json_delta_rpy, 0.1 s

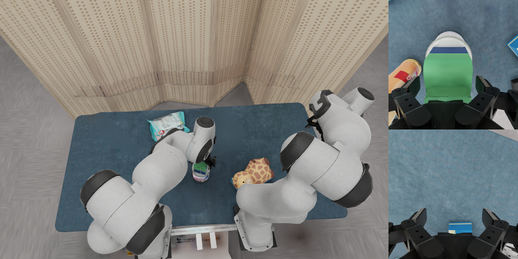R 314 -574 234, 0 17 -99, -95 -32 -5, 85. L 244 -12 163, -16 7 -99, -40 -92 0, 85. Camera -153 38 1222, 49 -3 -87, -9 -100 -2

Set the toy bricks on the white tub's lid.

{"left": {"position": {"x": -0.4, "y": 0.3, "z": 0.2}}}
